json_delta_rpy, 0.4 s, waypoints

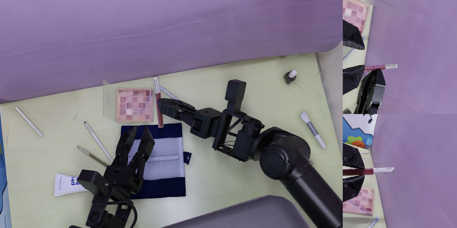R 390 1 174, 63 67 -40, 16 -61 -77, 13. L 333 72 176, 82 -49 -29, -32 -82 47, 29. Camera 177 30 1127, 18 -5 -98, -24 -97 0

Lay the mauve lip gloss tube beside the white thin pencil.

{"right": {"position": {"x": 5.7, "y": 22.7, "z": 5.3}, "rotation": {"roll": 3.0, "pitch": -1.7, "yaw": 0.7}, "grip": 0.00}, "left": {"position": {"x": 0.1, "y": 0.1, "z": 0.2}, "rotation": {"roll": 0.0, "pitch": 0.1, "yaw": 0.0}, "grip": 0.32}}
